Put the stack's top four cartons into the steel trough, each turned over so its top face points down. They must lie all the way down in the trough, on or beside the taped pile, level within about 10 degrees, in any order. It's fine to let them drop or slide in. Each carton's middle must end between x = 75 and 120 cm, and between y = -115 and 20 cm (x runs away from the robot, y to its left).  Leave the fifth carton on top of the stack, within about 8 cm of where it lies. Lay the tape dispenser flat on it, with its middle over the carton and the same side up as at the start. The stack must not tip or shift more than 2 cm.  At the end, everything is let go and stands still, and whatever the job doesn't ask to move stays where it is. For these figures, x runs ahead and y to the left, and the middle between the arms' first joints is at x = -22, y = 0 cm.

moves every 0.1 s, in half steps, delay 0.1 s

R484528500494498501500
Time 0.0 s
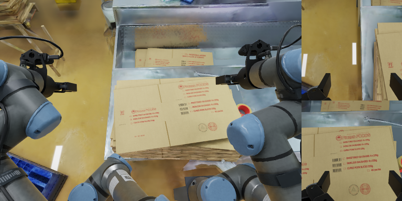C560 R578631344496586550600502505088 L418635338497588547600501505087

R436602490475494506500
R382700465449488509500
R349776419426488508500
R401690432449492503500
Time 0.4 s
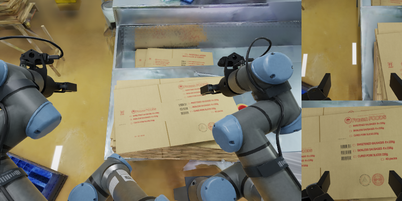C560 R564655340490595531599507509088 L418635338497588547600501505087

R415694394444496496500
R430706350436496490500
R442678367443498490500
R475636370452500486500
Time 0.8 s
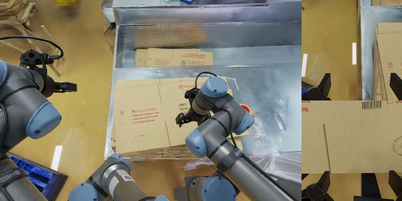C560 R547694318493599491599508509088 L418635338497588547600501505087

R494614374457502483500
R500612373459500481500
R504544444483502489500
R501510487
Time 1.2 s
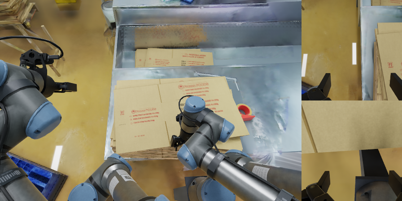C560 R546714297502594467600500507088 L418635338497588547600501505087

hold
hold
hold
R500512502
R500524502
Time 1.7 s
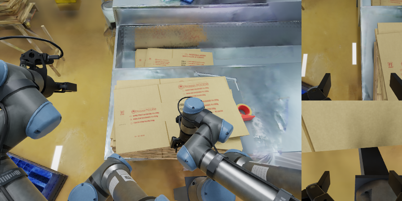C560 R546715296503594466600500506088 L418635338497588547600501505087

R500534502
R500532502
R500532502
R500520502
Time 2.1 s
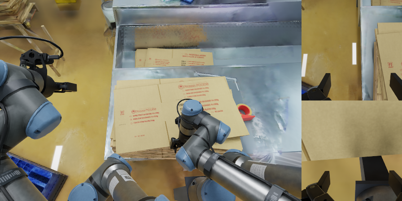C560 R546720297503594466600500506088 L418635338497588547600501505087

R501522504
R499524506
R501524504
R500516510
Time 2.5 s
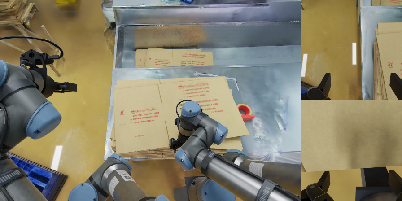C560 R545724297503594466600499506088 L418635338497588547600501505087

R500510518
R498508529
R497502533
R498500535
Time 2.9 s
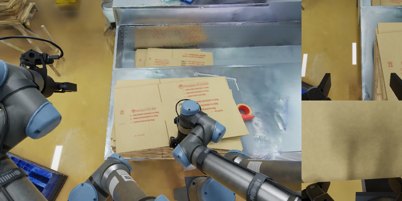C560 R545726301503594466600499506088 L418635338497588547600501505087

R497498533
R497500533
R497500533
R498500529
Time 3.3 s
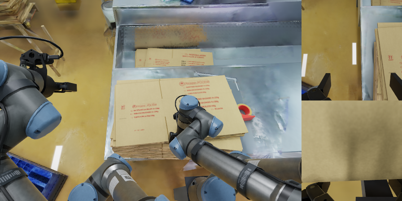C560 R545726307503594466600499506088 L418635338497588547600501505087

R498494527
R499490525
R498486527
R498486529
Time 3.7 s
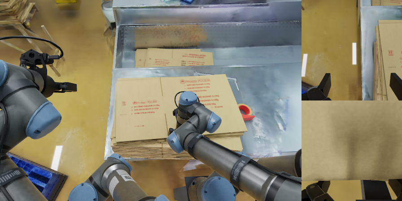C560 R545725311503594466600499506088 L418635338497588547600501505087

R497486531
R499490523
R499490523
R499488525
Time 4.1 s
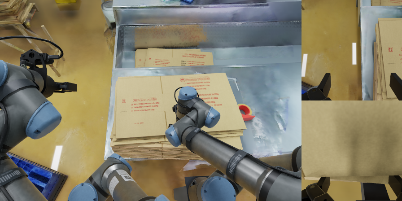C560 R544723316503594466600499506088 L418635338497588547600501505087

R499486531
R498490521
R498490521
R499488523
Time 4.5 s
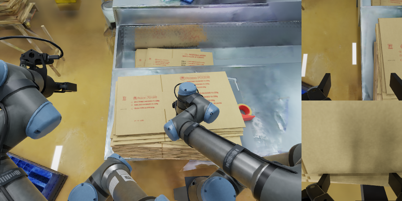C560 R544721320503594466600499506088 L418635338497588547600501505087

R498486527
R499490523
R498486521
R500482520
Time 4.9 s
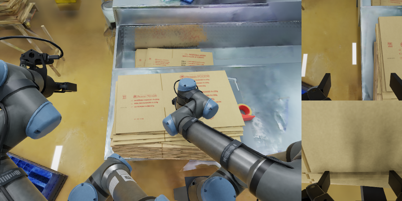C560 R544719324503594466600499506088 L418635338497588547600501505087

R500458527
R499440531
R499452523
R500480508
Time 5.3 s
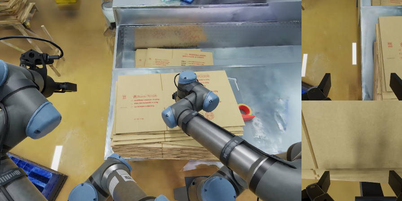C560 R543712329503594466600499506088 L418635338497588547600501505087

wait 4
R497498507
R494492520500506498500
R486484540499514496500
R481478560498524492500
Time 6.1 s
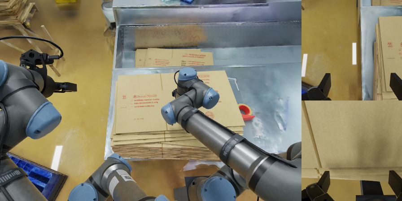C560 R543709331503594466600499504088 L418635338497588547600501505087

R473472580500530490500
R471470599499536486500
R470468613498540484500
R471472625498546482500
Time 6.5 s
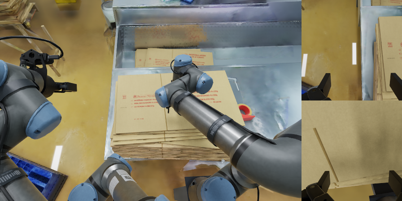C560 R538704347502594465598492484088 L418635338497588547600501505087

R473474635500550482500
R476480643500552480500
R484486647499554478500
R488494648497556478500
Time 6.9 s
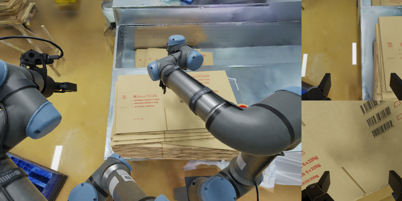C560 R533699372502593464587480454088 L418635338497588547600501505087

R496502646497558478500
R503510641497556478500
R509518631499556476500
R515526622499554478500
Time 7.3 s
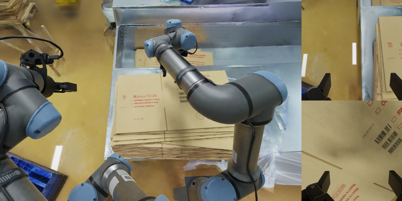C560 R532699399502592462561469427088 L418635338497588547600501505087

R520530610497552478500
R526534599498548480500
R527536586498544482500
R526536572498538484500
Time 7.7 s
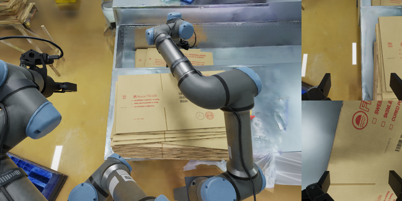C560 R536704419502592460530462413088 L418635338497588547600501505087

R526532560499534486500
R523528546499528488500
R520522533498520492500
R512516518499512494500
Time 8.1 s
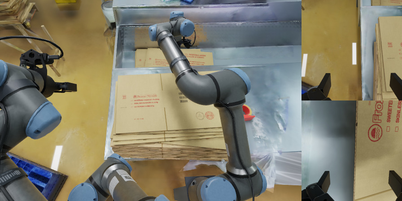C560 R540710429502592460508460409088 L418635338497588547600501505087

R506508507
hold
hold
hold
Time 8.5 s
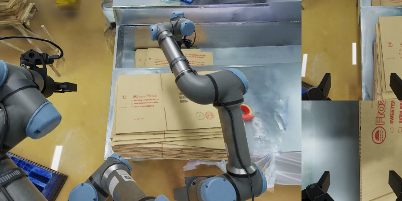C560 R541711431502591459503459409088 L418635338497588547600501505087

hold
R498510492494498501492
R497520484490498500492
R495526479485496499492
R495524479487498499500
R494518483490498500500
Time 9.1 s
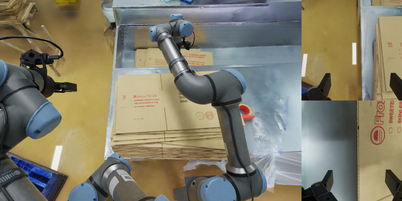C560 R541714428503589454505454412080 L418635338497588547600501505087

R494516483492498500492
R495518485490498500492
R495516485492498500492
R497516488492498500500
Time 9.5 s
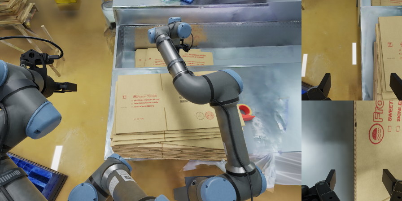C560 R540717425503586448506448415072 L418635338497588547600501505087

R497514488494498499500
R498510490494498499500
R497510488494498499500
R498510490494498499500
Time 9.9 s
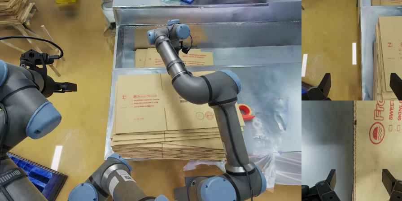C560 R540719423504583445506445417071 L418635338497588547600501505087

R496510493
R496508493498500500488
R498504490498500500488
R498498492500500500488
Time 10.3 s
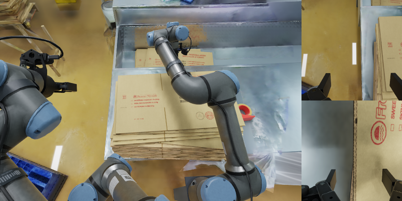C560 R539722421505582443506442419061 L418635338497588547600501505087

R499498494
R499498494
R501496494
R501496494
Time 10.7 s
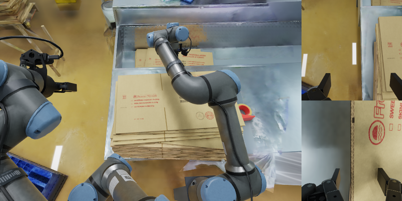C560 R540722420505582443506442419059 L418635338497588547600501505087

R499496496500500500488
R499496496500500500488
R499496494500500500488
R499496496
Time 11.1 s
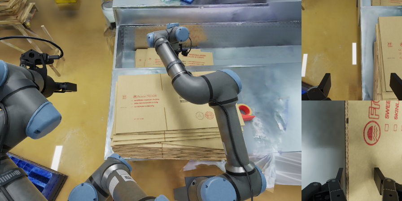C560 R540721419505582442506442419048 L418635338497588547600501505087

R499498494
R499498494
R499498494
R499496496500500500460
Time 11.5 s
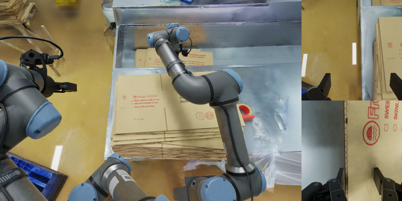C560 R540721419505582443506442419048 L418635338497588547600501505087

R500496498500500500460
R500496498500500500460
R498498500500500500460
R498498500500500500460
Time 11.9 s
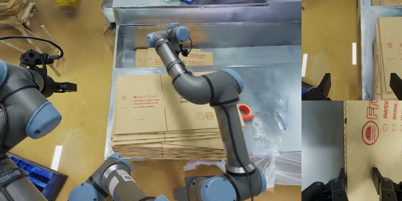C560 R540721418505582442506442419044 L418635338497588547600501505087

R498498500500500500460
hold
hold
R499492506
R499484515
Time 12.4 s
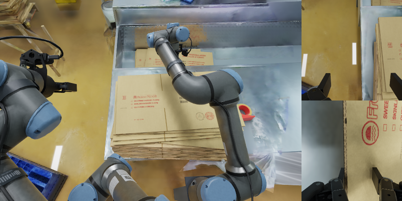C560 R540720418505582442506442419043 L418635338497588547600501505087

R499442506
R503404493500500500460
R503374479502500502460
R503370477504500501464
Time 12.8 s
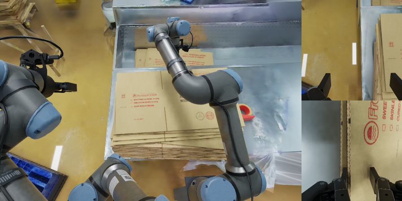C560 R540709418505582442506442419034 L418635338497588547600501505087

R502372471504500501468
R504374470506500501470
R503374467508500500473
R502374465511500502475
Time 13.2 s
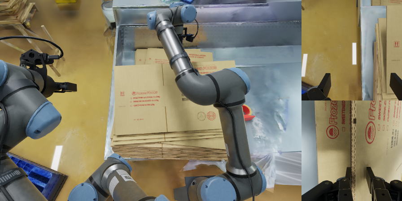C560 R540686413504583445507445417024 L418635338497588547600501505087

R504376462513500501476
R506376462515500501478
R505378458516500500480
R505378458519500502481
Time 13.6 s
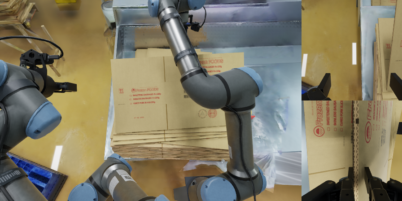C560 R540664407504588452507452413018 L418635338497588547600501505087

R505378456521500502483
R505380456523500501484
R504380454527500502485
R504380454530500504486
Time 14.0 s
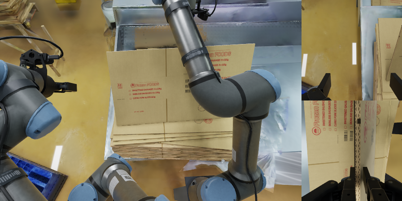C560 R541642399503593464507464407014 L418635338497588547600501505087

R506380452533500503487
R506382452533500503488
R504420470539500501491
R502458491542500503491
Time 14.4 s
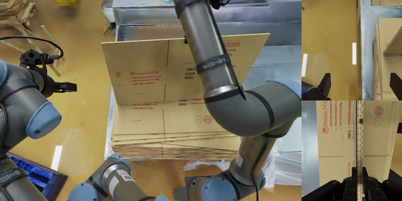C560 R542621391501599485508485401009 L418635338497588547600501505087

R501484506544500503492
R502482508542500505492
R500484508542500503492
R502486508544500503492
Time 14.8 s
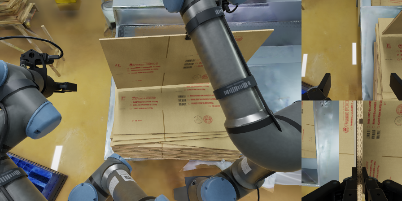C560 R541617392499599512508512401009 L418635338497588547600501505087

R501486506544500503492
R501484506544500505492
R500484508544500505492
R502484508544500505492
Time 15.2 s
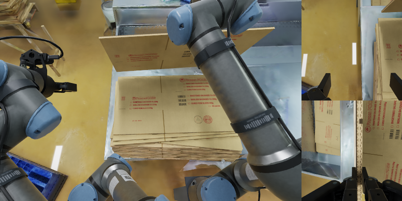C560 R541615393497592539507539408009 L418635338497588547600501505087

R501488504527500502492
R502492500510500500492
hold
hold
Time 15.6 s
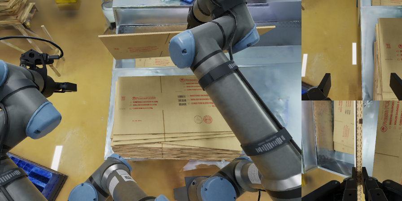C560 R541614394496585552507553415009 L418635338497588547600501505087

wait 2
R500500508
R492504530502500502492
R484512565
R475522600504500501492
